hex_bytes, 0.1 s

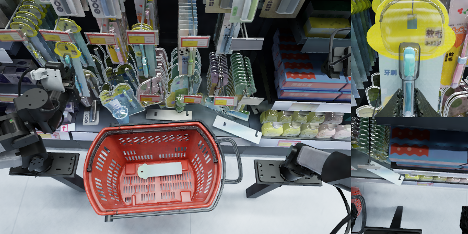R 428 486 381, 2 88 48, 100 -2 -1, 94. L -304 591 444, 11 9 99, 99 1 -11, 13. Camera 1222, 1 90 44, 100 -2 0

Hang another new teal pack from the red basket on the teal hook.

80080080080080080000084A7F68098128147E3FFF
